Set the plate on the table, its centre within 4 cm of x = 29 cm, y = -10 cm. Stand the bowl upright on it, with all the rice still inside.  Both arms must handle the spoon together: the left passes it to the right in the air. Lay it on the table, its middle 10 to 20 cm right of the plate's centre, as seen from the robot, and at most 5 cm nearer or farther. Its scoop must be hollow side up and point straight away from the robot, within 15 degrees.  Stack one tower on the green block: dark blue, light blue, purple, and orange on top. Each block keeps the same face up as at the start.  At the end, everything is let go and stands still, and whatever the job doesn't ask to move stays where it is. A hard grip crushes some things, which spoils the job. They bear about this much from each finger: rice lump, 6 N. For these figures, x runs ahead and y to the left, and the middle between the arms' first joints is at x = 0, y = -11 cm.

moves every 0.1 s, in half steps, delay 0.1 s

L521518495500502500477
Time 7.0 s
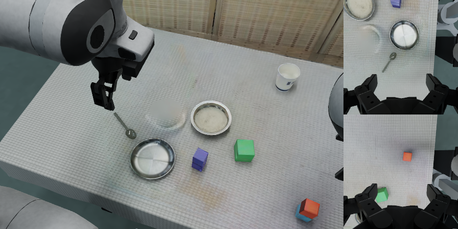C556 R588632309500600498466498406085e548546199 L471631350499600501467500406085e430546238

L543534490500504500477
L564552483500506500480
L579568477497506499489
L580574475497506499500
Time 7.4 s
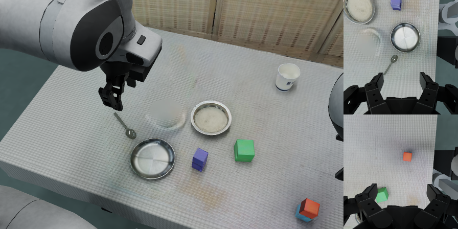C556 R588632309500600498466498406085e548546199 L475633349499600502464501407063e431546239

L580576475497506499500
L578576476497506499500
L576574476
L578574476497504499500
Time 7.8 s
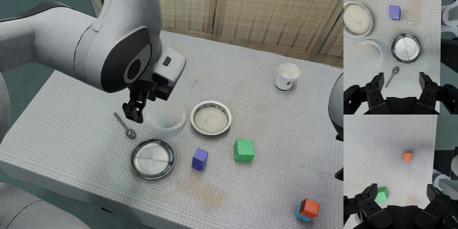C556 R588632309500600498466498406085e548546199 L487642346499600502460501408062e432543245

L578574476497504499500
L576572476496506499500
L578574476496506499500
L578574476496504499500
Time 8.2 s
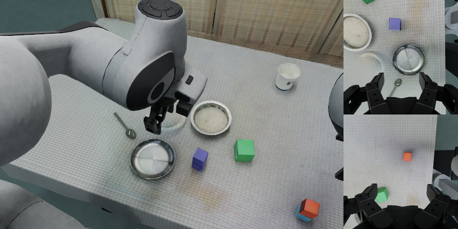C556 R588632309500600498466498406085e548546199 L497651343499600502456501410062e436541252

L579574477496504499500
L581572477495504497500
L583572478495504497500
L584570480495504497500
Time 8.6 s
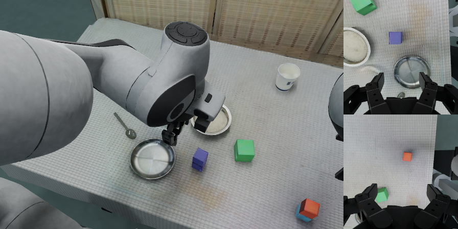C556 R588632309500600498466498406085e548546199 L508660340499600502452501412062e441539260

L578570482
L568568483496502499500
L557562487
L545554491496502501500
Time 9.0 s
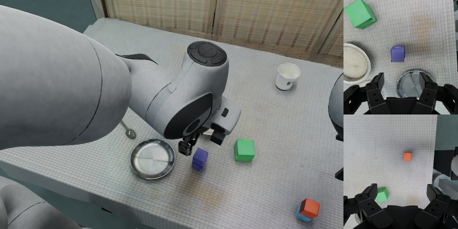C556 R588632309500600498466498406085e548546199 L517669337500600501450501413062e448538269

L534542495
L525538498
L517534501
L513532500
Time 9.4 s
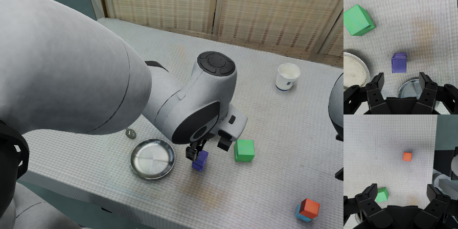C556 R588632309500600498466498406085e548546199 L521674336500600500449500414062e452539275

L510532499
L508532499
L508532499
L508528499
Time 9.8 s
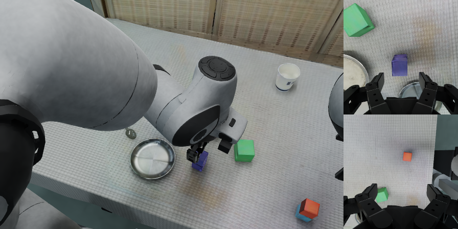C556 R588631309500600498466498406085e548546199 L522677336500600500449500414062e454539278

L506522500
L506516500
L506512500
L506510500
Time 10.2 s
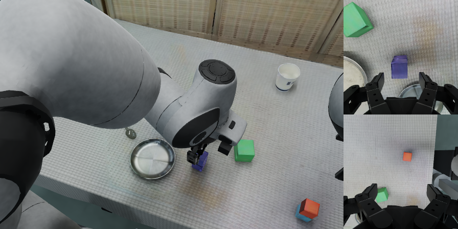C556 R588631309500600498466498406085e548546199 L522679336500600500449500414062e455540280

L504508501
L504508501
L503506501
L503504501
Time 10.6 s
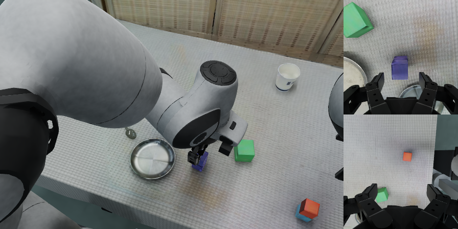C556 R588631309500600498466498406085e548546199 L523680336500600500449500414062e456540281

L503504501
hold
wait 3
L501524502
L501546504
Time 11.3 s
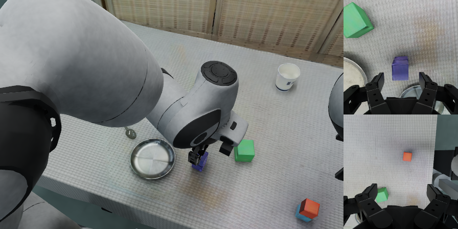C556 R588631309500600498466498406085e548546199 L523680336500600500450500414062e456540282

L501562502
L498570501
L496552501
L495532504
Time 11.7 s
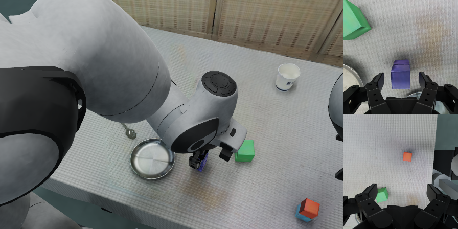C556 R588631309500600498466498406085e548546199 L524688336500600500449500414062e460542287

L494512508500498500460
L496500512502498499460
L496496512502498499460
L493496511502498499460
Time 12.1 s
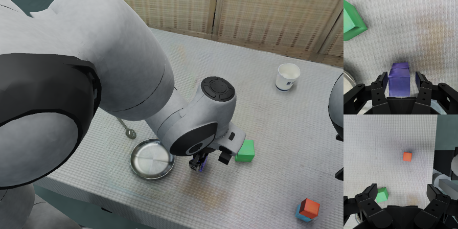C556 R588631309500600498466498406085e548546199 L524691335500600500449500414045e462543291

L492498509500500500460
L492498507500500500468
L492498507500500500468
L492498507500500500468
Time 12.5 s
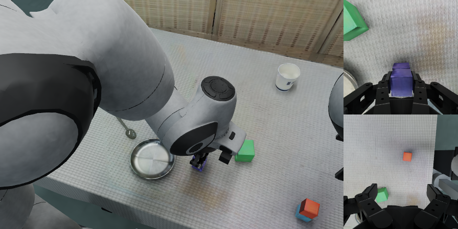C556 R588631309500600498466498406085e548546199 L524691336500600500450500414032e462543291

L492498507
L492498507
L492498507
L493498504
L495498504
hold
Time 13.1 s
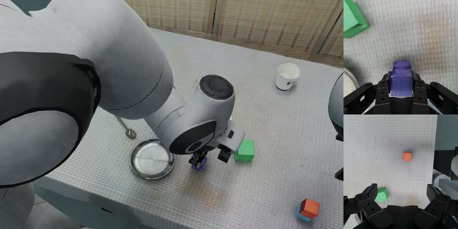C556 R588631309500600498466498406085e548546199 L523691337500600500450500413032e461543291

R478518510500502500477 L497472499
R455534517500502500477 L499444498
R453536518500504500480 L499444498
R439552521499504503490 L487438511
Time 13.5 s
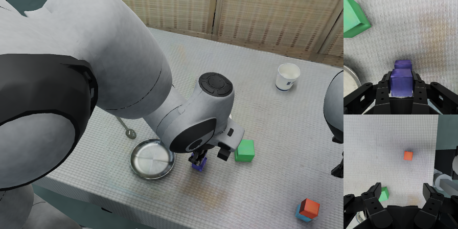C556 R586632311501600499466499406067e548546200 L523689337501600500450500413032e460542290

R432560525499506503500 L474442522
R425568528499506503500 L462446532
R439556521499506503500 L467460526
R437558521499506503500 L461474534
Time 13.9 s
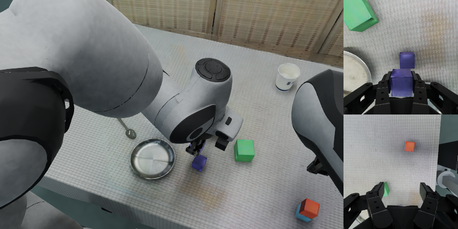C556 R577639314502600499465500406062e549545202 L521682342501600501450501414032e457541285

R436560524499508504500 L455488543
R427566527499508504500 L448498553
R441556520499506503500 L461498541
R437558521499506503500 L462506544
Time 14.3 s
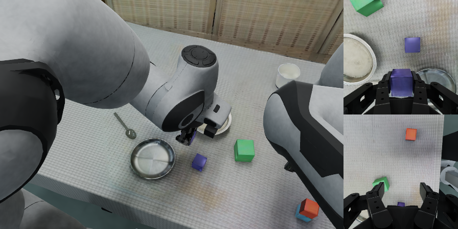C556 R569645318501600500463500407062e550543206 L514680349501600501450502413032e455540285

R434560522499508503500 L464512548
R424566526499508504500 L459520558
R439556519497506503500 L469518546
R437560519497506503500 L467522551
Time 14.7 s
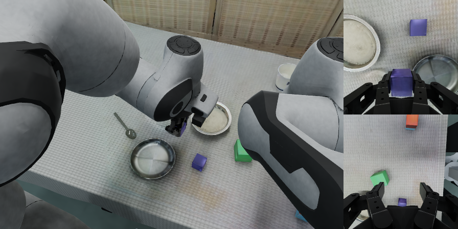C556 R560652321502600500462501408062e551541212 L507681357501600501451501413032e454541288

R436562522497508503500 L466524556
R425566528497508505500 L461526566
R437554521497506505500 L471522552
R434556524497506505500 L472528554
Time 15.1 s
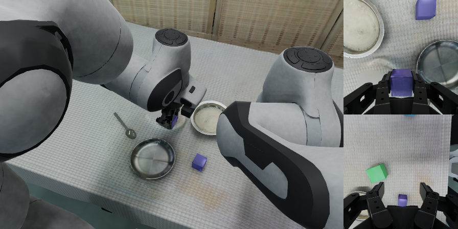C556 R552659324502600501460501408062e551540219 L501683365500600500451500413032e454542293

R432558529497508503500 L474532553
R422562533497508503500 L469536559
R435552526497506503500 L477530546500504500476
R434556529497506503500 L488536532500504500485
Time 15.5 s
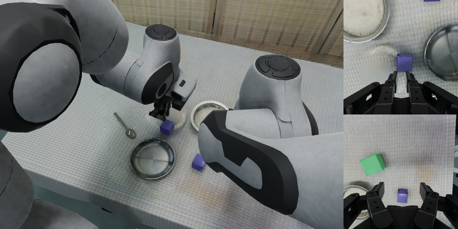C556 R543666327502600501458502409062e552539228 L495687372500600500451500413012e455544299

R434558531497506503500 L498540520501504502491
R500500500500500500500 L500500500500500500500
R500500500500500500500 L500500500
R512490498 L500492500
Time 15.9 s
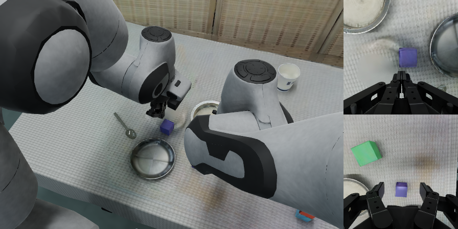C556 R537670330500600501456501410062e552539235 L493691375500600500450500413001e455546303

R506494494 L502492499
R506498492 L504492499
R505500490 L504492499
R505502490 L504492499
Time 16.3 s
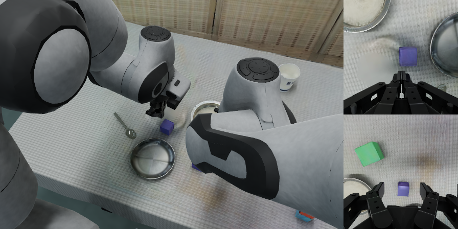C556 R537669331500600502456502410062e552539235 L493691375500600500450500413001e455546303

R505502490 L504492499
R489526498 L504492499
R472550503496502499500 L503492497
R472550503 L503494497
R461566511 L503494497
R460570518 L503494495
R459570522496504501500 L503494495
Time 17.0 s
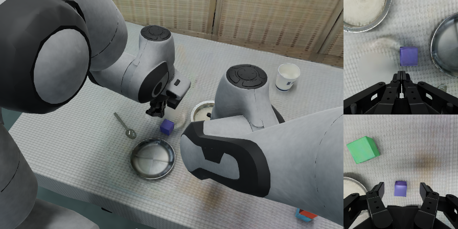C556 R533675330501600502456502410062e552539240 L493690375500600500450500413001e455545303

R460566524496506501500 L503494495
R465556522496506501500 L503494495
R472548522 L503494495
R475540519 L503496495
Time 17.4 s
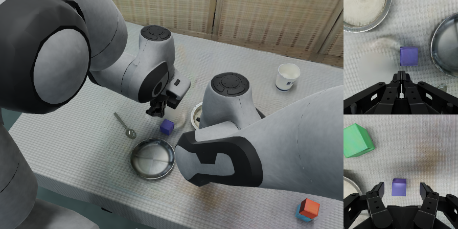C556 R529682332502600501455501411062e554540250 L493690375500600500450500413001e455545303

R478534516 L503496495
R480532515 L502498493
R479530513 L502500493
R479530513 L502500493
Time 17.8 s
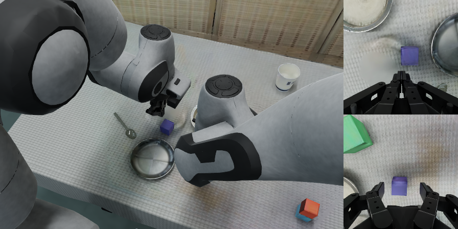C556 R527685333501600500454501411062e555542255 L493690376500600501450501413001e455545303

R479530511 L502500493
R480524511 L502500493
R484520508 L502500493
R487516506 L502500493
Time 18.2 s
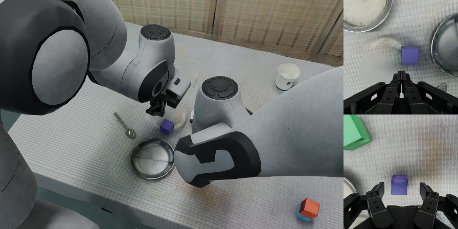C556 R525687334501600500454501411062e555543258 L493690376501600501451501413001e455545303

R489514506 L502500493
R489512506 L502500493
R489512506 L501500496
R491512505
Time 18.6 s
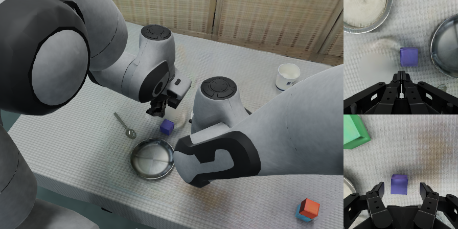C556 R525688334501600500454501411062e555543259 L493690375501600500451500413001e455545303

R493510504
R496508506
R497508503
R497506503
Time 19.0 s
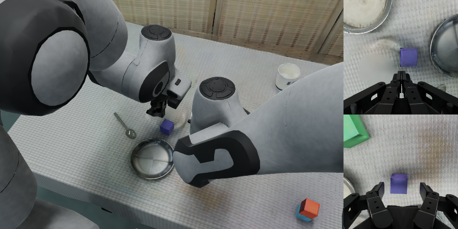C556 R524689334501600500454500411062e555543260 L493690375500600500451500413001e455545303

R499504503
R499504503
R499504503
R499504503
R499504503
R499504503
R499504503
R499504503
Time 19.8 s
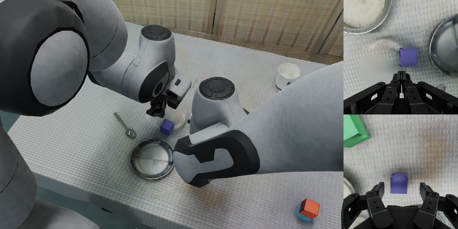C556 R524689334501600500454500411062e555543261 L493690375500600500451500413001e455545303

hold
hold
hold
hold
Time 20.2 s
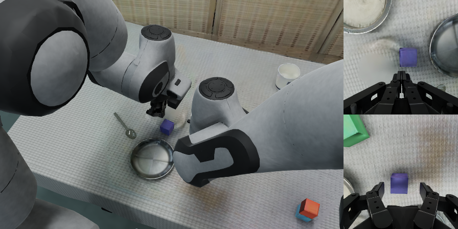C556 R524689335501600500454500411062e556544262 L493690375500600500451500413001e455545303

hold
R503518501499502503500 L472500503499508496535
R506540504499504503500 L442500509495514491535
R505550503 L413500512492520488532
R503552501 L394500517491522486523
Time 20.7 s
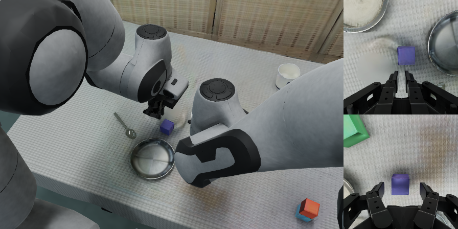C556 R524691335501600500453500412062e556545264 L490690375503600498448500414017e454545303

R496548501 L391498516490524484515
R495532504 L397498514490526484506
R495516504 L401498513489526485500
R495506504 L403498514489526485500
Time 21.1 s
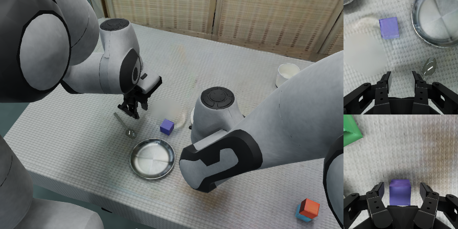C556 R525698335500600499452499412062e557547270 L474690377510599492440500420036e449545303

R497498505502500499460 L405500519489528485500
R499496503502500499460 L407504523486528484500
R501496502502500499460 L418508526486526484500
R501498502500500500460 L443534526483528482500
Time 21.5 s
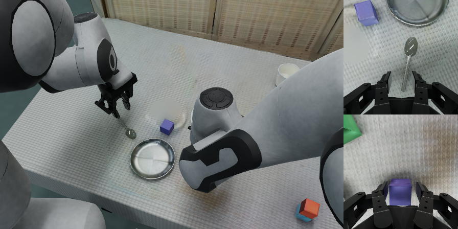C556 R524699335500600499452499412044e557548271 L460689377515598485431500428036e444545304

R501498502500500500461 L466560524482530483500
R502498499500500500467 L486572522485526486500
R502498499500500500467 L496574520488520489500
R502498499500500500467 L498562520493512492500
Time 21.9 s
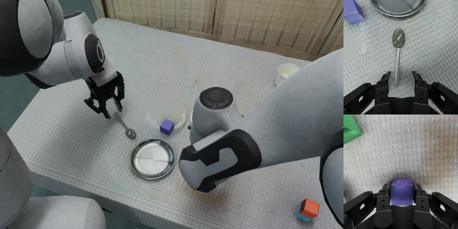C556 R524699335500600499452499412033e557548271 L454693378519595476423499436036e441548310

L498546520496508493500
R504470501 L496534520498504494500
R507444502 L496528520
R534430507500492500490 L496524518
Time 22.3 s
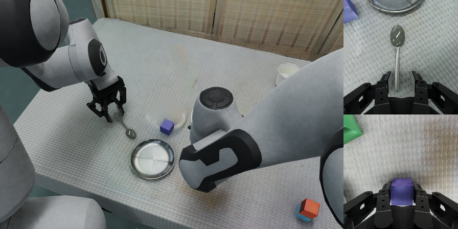C556 R524698336500600500452500412033e557548270 L454699378520594473421499439036e441551316

R561422511499484498490 L496520518
R579426509499480498490 L494518519
R591434507497478499490 L494518519
R592442503497476499490 L494518519
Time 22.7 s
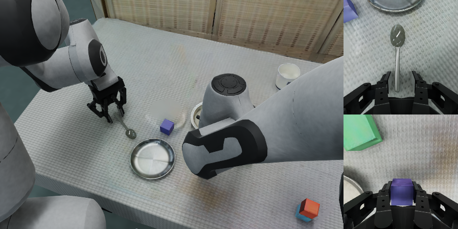C556 R531690340499600501457501410033e558545264 L454699378520594473421499439036e441551316

R589448500496476499490 L494518519
R589448500496476499490 L496518518
R587450500496476499490 L496518518
R579450503496478499490 L495516516
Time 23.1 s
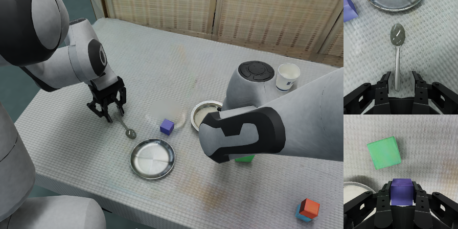C556 R544684343500600501467501405033e559543259 L454699378520594473421499439036e441552317

R559458499496482501490 L498514513
R548470498496482501490 L501508508
R541478497497480503490 L504504505
R539484495497480503490 L504504505
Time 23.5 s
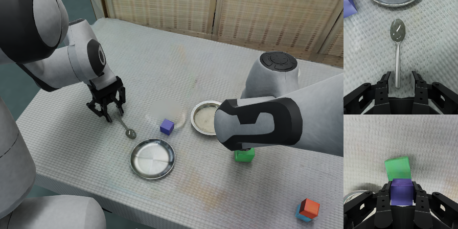C556 R554680345501600501476502403033e560542256 L453701379521594472421500439036e440553319

R536486494497480503490 L504504505
R530488494497484503490 L504504505
R517494494495486504490 L502504506
R508500493495488504490 L501504504
